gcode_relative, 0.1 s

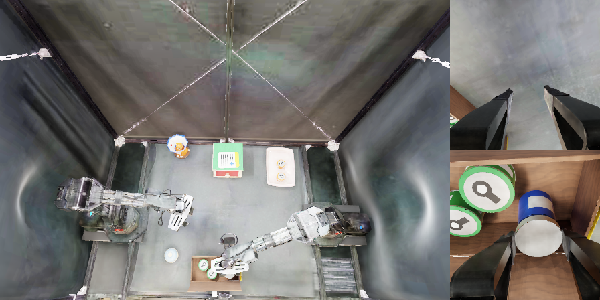R -218 -18 51, -25 0 -97, 4 -100 -1, 39. L -1 165 110, -6 -16 -99, 93 -37 1, 29. Camera -212 17 1258, 43 -1 -90, 1 -100 1

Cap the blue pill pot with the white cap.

T1 G91 G1 X0.2 Y1.2 Z1.3 A0.3 B-1.1 C0.1 S28.2
T2 G91 G1 X0.0 Y0.0 Z0.0 A0.0 B0.0 C0.0 S30.1
